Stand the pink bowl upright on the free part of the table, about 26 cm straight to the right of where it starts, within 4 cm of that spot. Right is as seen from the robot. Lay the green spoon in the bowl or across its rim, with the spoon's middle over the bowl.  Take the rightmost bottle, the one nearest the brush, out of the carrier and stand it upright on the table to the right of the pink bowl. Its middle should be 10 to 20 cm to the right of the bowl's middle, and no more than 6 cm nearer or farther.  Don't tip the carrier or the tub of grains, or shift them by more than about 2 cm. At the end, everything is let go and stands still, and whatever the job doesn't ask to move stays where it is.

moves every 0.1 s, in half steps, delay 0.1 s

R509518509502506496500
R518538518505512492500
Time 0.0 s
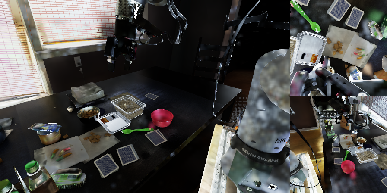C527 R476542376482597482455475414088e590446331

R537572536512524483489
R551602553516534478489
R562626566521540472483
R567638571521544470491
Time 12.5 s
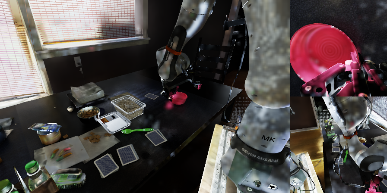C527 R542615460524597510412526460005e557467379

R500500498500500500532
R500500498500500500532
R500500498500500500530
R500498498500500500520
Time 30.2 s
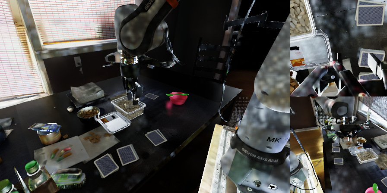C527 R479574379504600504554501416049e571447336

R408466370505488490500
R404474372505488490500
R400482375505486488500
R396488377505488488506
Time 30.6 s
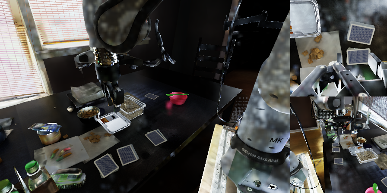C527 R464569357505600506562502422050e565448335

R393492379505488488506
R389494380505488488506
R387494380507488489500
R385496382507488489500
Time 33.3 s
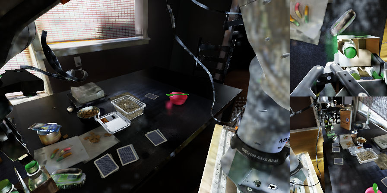C527 R426572312512599512575499434057e529467336

R496586502500496502495
R496580502
R498566500
R498542498
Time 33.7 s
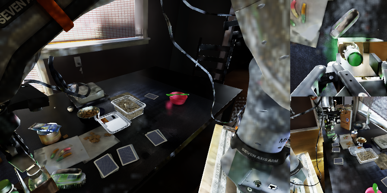C527 R426584312513598513576498435052e525471337

R498524498
R498512498
R498506498497500506500
R500506498
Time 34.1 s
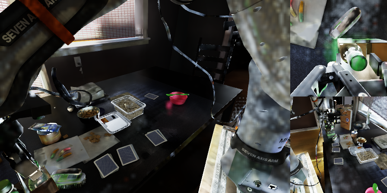C527 R425586312513598512576498435052e524472337

R500506498
R502506498500500504460
R502506498500500504460
R504504500500500504460
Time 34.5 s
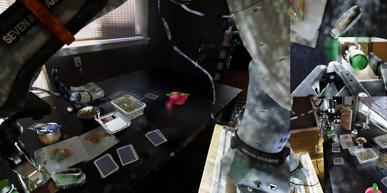C527 R425587312512599512576499435039e524472337

R504502500500500504461
R504498502500500502471
R504498502500500502473
R504498504500500500473
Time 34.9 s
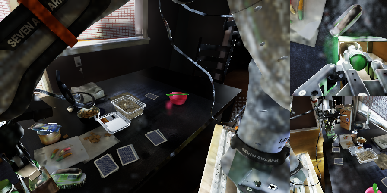C527 R425587312510599512576499436027e524472337

R504498504500500500473
R502498504
R502498504
R502498504
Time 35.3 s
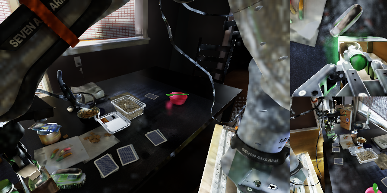C527 R425587312510599512576500436027e525471337

R502498504
R508480499
R515462495
R515428495
R515398493
R513374491
R513362491
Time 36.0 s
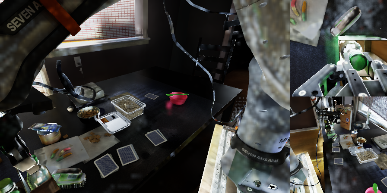C527 R426576312509599513575502434027e529467336

R509364489
R505370488496496496490
R503394486494496495490
R501418486494496495490
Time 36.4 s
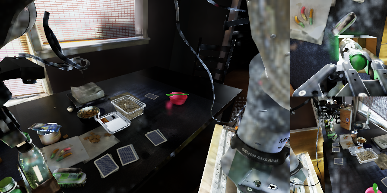C527 R427560313508599514575503434027e534463335

R500448484494496495490
R500468484493496493490
R500482482493496493490
R498484482493496493490
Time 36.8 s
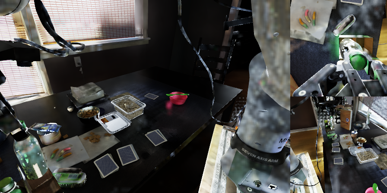C527 R427556313509599515575503434027e536461334

R496484481492496495490
R496484480492496495490
R494486481494496497490
R493492487494496497490
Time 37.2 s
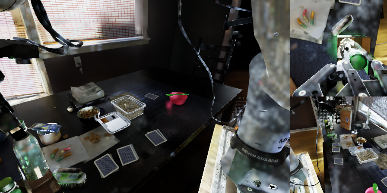C527 R428554312510599513576501435027e536461334

R493500493
R494506497
R494508497
R496506496
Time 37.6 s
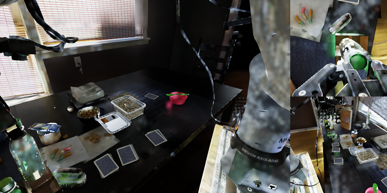C527 R427554312511599511576499436027e535462334

R498502496
R498498496
R498498498
R500498498
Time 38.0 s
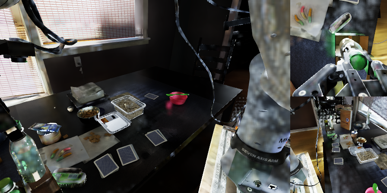C527 R427554311511599511577499436027e535462335

hold
R514500519502504502490
R530500539502506502490
R560500580502512502490
R587500615502516502490
R614498646504518500490
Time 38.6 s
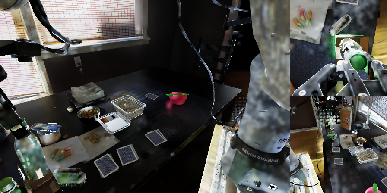C527 R430555317512599509574497432027e539460336

R633498662506520501490
R642498667508520503490
R647500663508520503490
R647500659506520503490
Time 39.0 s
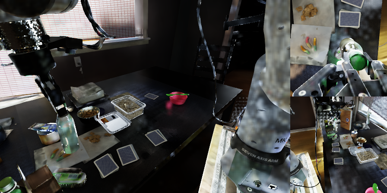C527 R445555341514599508566497425027e551453338

R647500655506520505490
R646500653506520505490
R644500651506520505490
R642500649504520504490
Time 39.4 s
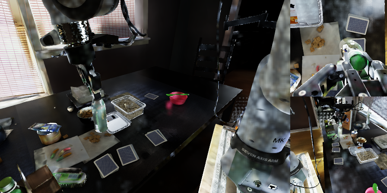C527 R462555364515599508558498419027e564449336

R640502647504520504490
R638502644504520502490
R636502644502520502490
R634502644504520502490
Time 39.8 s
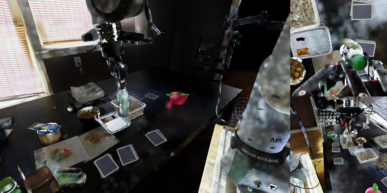C527 R480555387516599506549498413027e572447336

R632502644504518502490
R632502646506518503490
R630504644506518501490
R630504644506518501490
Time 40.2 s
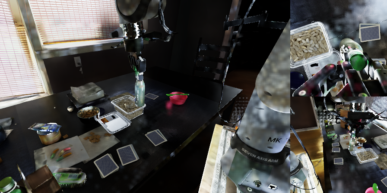C527 R499556413515599505538498407027e576447338

R628504643506518501490
R624506645504518498490
R620506649504518498490
R615508652502518496490
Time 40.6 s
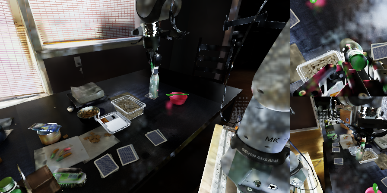C527 R515555431515599504529500404027e577447342

R613510658502518496490
R615510660502518496490
R614512662502518496490
R613512662502518496490
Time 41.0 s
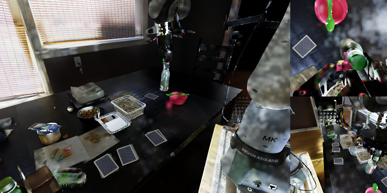C527 R532556453515599503519500402027e575449351

R611512662502518496490
R609510660500518498490
R609510660500518498490
R611518660498520498490
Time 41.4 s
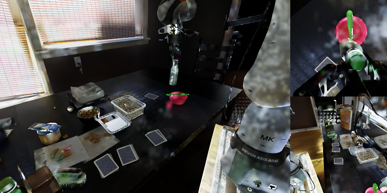C527 R548557476515599504510502401027e572454364

R611524656496522496490
R593554634496518496490
R577578612496514496490
R551602575496508496490
